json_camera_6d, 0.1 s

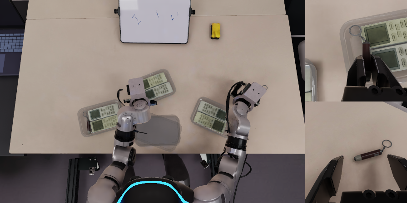R 377 -52 827, 54 -58 60, 80 59 -14, 65. L -48 -28 823, -7 -38 92, 99 -17 1, 12. Camera 846, -2 -21 -98
{"right": {"position": [0.377, -0.052, 0.827], "rotation": [0.274, -0.558, -0.784, 0.795, 0.590, -0.142], "gripper": 0.065}, "left": {"position": [-0.048, -0.028, 0.823], "rotation": [-0.152, -0.909, -0.388, 0.986, -0.168, 0.007], "gripper": 0.012}}

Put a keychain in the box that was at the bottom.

{"right": {"position": [0.377, -0.052, 0.827], "rotation": [0.273, -0.558, -0.783, 0.796, 0.589, -0.143], "gripper": 0.066}, "left": {"position": [-0.052, -0.025, 0.832], "rotation": [-0.154, -0.911, -0.383, 0.984, -0.177, 0.025], "gripper": 0.000}}
